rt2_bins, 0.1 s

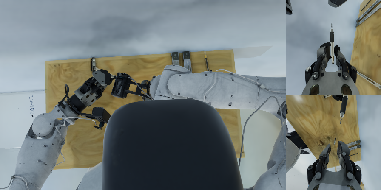R 306 -10 165, 12 27 -96, 94 -33 3, 21. L 369 108 151, 61 -79 5, -26 -26 -93, 10. Camera 132 13 1259, 15 -1 -99, -7 -100 0

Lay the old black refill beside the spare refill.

0 133 137 136 135 128 116 214 128 128 128 128 128 128 255
